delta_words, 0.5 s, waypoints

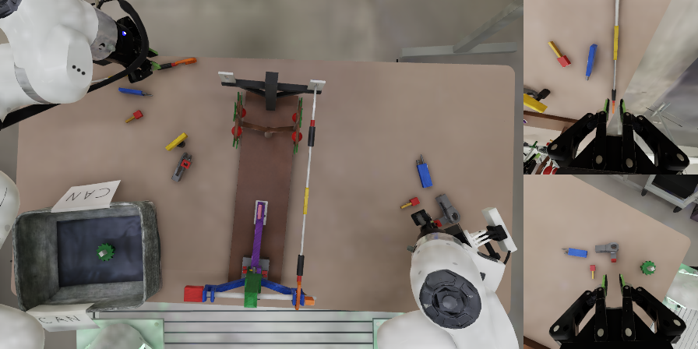R 349 763 -108, 37 92 11, 48 -9 -87, 31. L -266 794 280, 26 96 8, -20 -2 98, 26. Camera 852, -2 100 2, 100 2 0

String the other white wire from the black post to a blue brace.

R right 25 down 30 away 5 tipaway 2 cw 3 tipright 2 open 1 L right 0 tipaway 0 open 1
